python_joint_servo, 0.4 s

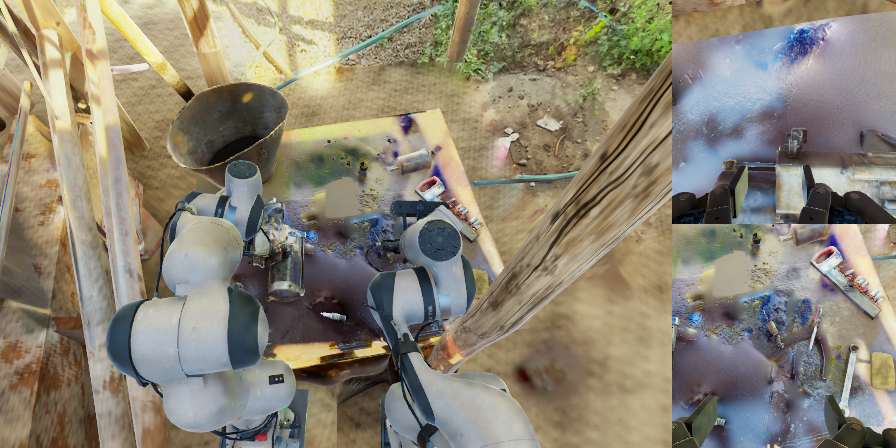R joints 8 -62 6 -163 -1 127 12, 347 -154 386, 46 0 -89, 0 -100 1, 89. L joints 13 -11 -7 -145 10 133 -97, 435 292 208, -2 15 -99, 100 9 -1, 49. Camera -152 -7 1273, 53 3 -84, 5 -100 -1
right.servo_j([0.144, -1.087, 0.100, -2.839, -0.016, 2.219, 0.206])
right.gripper.move(0.089)
left.servo_j([0.221, -0.196, -0.121, -2.528, 0.174, 2.320, -1.694])
left.gripper.move(0.049)

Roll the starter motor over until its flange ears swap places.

left.servo_j([0.235, -0.111, -0.117, -2.467, 0.215, 2.348, -1.702])
left.gripper.move(0.050)
